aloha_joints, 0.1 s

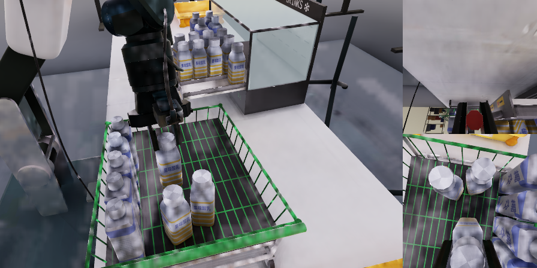R joints -32 -122 58 -124 -64 44 38, 204 -530 217, 5 -37 -93, -99 -16 2, 36. L joints -1 56 -5 -124 77 67 -26, 204 201 130, 3 -57 -82, 100 6 0, 15. Camera 195 -957 575, 15 76 -63, 98 -21 -3
[-0.010, 0.976, -0.088, -2.166, 1.341, 1.167, -0.453, 0.31, -0.561, -2.122, 1.014, -2.158, -1.117, 0.763, 0.659, 0.74]

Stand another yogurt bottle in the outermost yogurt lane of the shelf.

[-0.010, 0.976, -0.088, -2.166, 1.341, 1.167, -0.453, 0.00, -0.607, -2.096, 0.914, -2.264, -1.046, 0.846, 0.554, 0.00]
